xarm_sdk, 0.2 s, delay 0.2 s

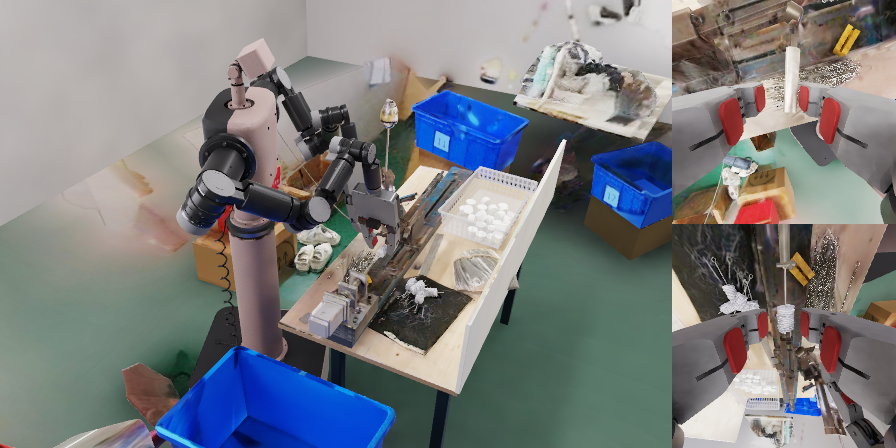R 449 -35 171, 12 25 -96, -90 44 0, 54. L 390 121 145, 22 -15 -96, -65 -76 -2, 55. Camera 457 -1623 1346, -8 82 -56, 99 10 0
right.set_servo_cartesian([448.8, -34.7, 171.1, -180.0, 15.9, -116.2])
right.set_gripper_position(434)
left.set_servo_cartesian([390.2, 121.3, 145.3, -178.5, -15.2, -40.6])
left.set_gripper_position(441)

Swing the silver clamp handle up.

right.set_servo_cartesian([449.6, -30.2, 153.2, -180.4, 15.8, -116.4])
right.set_gripper_position(436)
left.set_servo_cartesian([404.1, 132.4, 158.8, -175.4, -14.4, -52.4])
left.set_gripper_position(428)
